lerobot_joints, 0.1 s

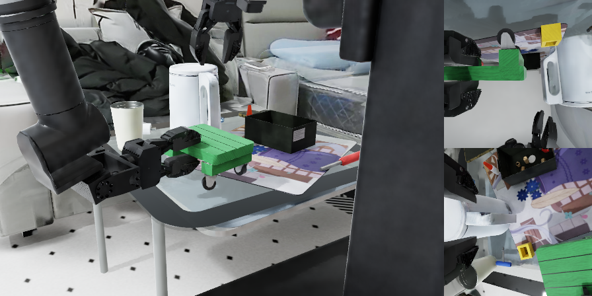R joints -87 -24 103 -115 30 7 80, 385 28 245, 29 0 -96, -1 100 0, 57. L joints -43 59 -123 -77 121 -3 -75, 198 186 100, 26 -97 -3, -6 -5 100, 22. Camera -527 573 387, 80 -50 -33, -53 -85 0
{"right_j1.pos": -87.3, "right_j2.pos": -23.6, "right_j3.pos": 102.9, "right_j4.pos": -115.3, "right_j5.pos": 30.2, "right_j6.pos": 7.3, "right_j7.pos": 79.9, "right_grip.pos": 69, "left_j1.pos": -42.9, "left_j2.pos": 58.7, "left_j3.pos": -122.8, "left_j4.pos": -76.5, "left_j5.pos": 121.3, "left_j6.pos": -2.6, "left_j7.pos": -74.9, "left_grip.pos": 27}

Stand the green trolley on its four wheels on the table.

{"right_j1.pos": -87.2, "right_j2.pos": -23.2, "right_j3.pos": 103.1, "right_j4.pos": -115.1, "right_j5.pos": 30.6, "right_j6.pos": 8.0, "right_j7.pos": 80.2, "right_grip.pos": 70, "left_j1.pos": -41.2, "left_j2.pos": 55.5, "left_j3.pos": -122.9, "left_j4.pos": -72.1, "left_j5.pos": 123.3, "left_j6.pos": 0.1, "left_j7.pos": -77.7, "left_grip.pos": 0}
